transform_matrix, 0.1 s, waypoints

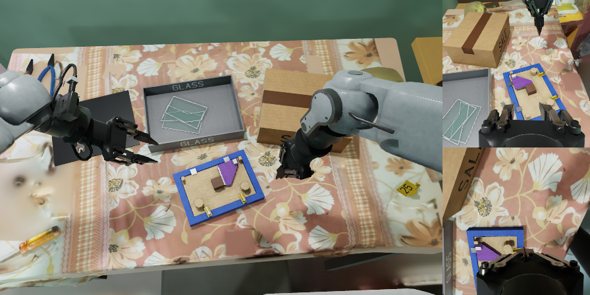R 372 -119 152, -8 25 -96, -95 -32 -1, 0. L 420 168 219, 0 -67 -74, -100 0 0, 44. Camera 117 26 916, 41 -1 -91, -4 -100 0
right matrix: 0.315 -0.946 -0.077 0.372 -0.912 -0.325 0.251 -0.119 -0.263 -0.009 -0.965 0.152; gripper: 0.000
left matrix: 0.001 -1.000 0.003 0.420 -0.740 -0.003 -0.673 0.168 0.673 -0.001 -0.740 0.219; gripper: 0.044

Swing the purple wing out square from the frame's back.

right matrix: 0.313 -0.947 -0.080 0.380 -0.913 -0.323 0.251 -0.141 -0.264 -0.006 -0.965 0.141
left matrix: 0.002 -1.000 0.002 0.421 -0.739 -0.002 -0.674 0.167 0.674 0.000 -0.739 0.219; gripper: 0.045
